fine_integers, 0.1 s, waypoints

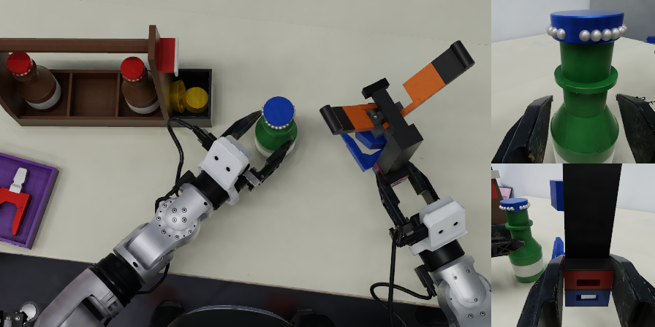R 309 -160 119, 84 55 -2, 55 -84 -1, 30. L 359 -4 81, 79 -60 -6, -61 -80 0, 49. Camera 80 3 967, 25 3 -97, 11 -99 0
30852,-16007,11950,-19081,-5588,-18681,2988,35879,-364,8132,19106,-6476,17968,4858

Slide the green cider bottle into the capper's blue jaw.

27794,-9703,10900,-20260,-4070,-19599,0,31434,3035,8533,19103,-6421,17978,4924
